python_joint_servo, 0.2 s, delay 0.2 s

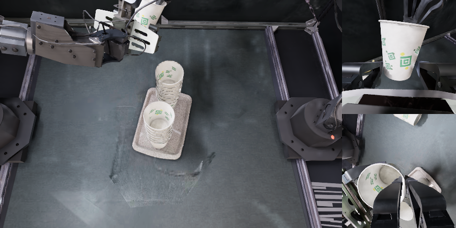R joints -38 14 -18 27 70 24, 248 -4 275, -8 57 -82, 40 -73 -55, 3. L joints 5 3 18 68 56 -91, 206 39 239, 79 -35 -50, -42 -91 -4, 55. Camera -244 0 711, 40 -5 -92, -2 -100 5
right.servo_j([-0.658, 0.253, -0.307, 0.471, 1.215, 0.414])
right.gripper.move(0.003)
left.servo_j([0.090, 0.050, 0.309, 1.193, 0.969, -1.585])
left.gripper.move(0.055)

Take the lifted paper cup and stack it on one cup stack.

right.servo_j([-0.653, 0.255, -0.299, 0.470, 1.215, 0.417])
right.gripper.move(0.000)
left.servo_j([0.089, 0.050, 0.309, 1.189, 0.968, -1.582])
left.gripper.move(0.063)
